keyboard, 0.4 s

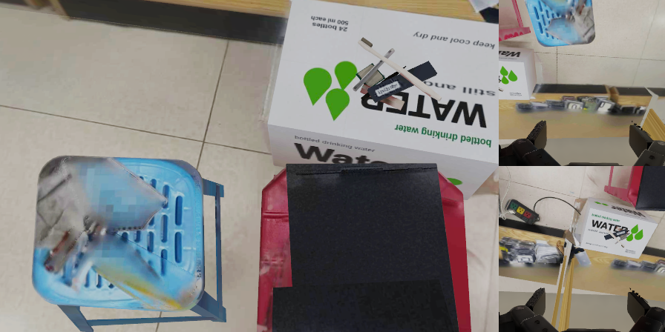R 360 412 224, 1 87 50, -100 1 1, 88. L -347 431 277, 0 90 44, -99 -7 14, 88. Camera 1285, -8 95 30, 100 9 0

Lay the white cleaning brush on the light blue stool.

L> d94 f36 w91 k4 e22 j8
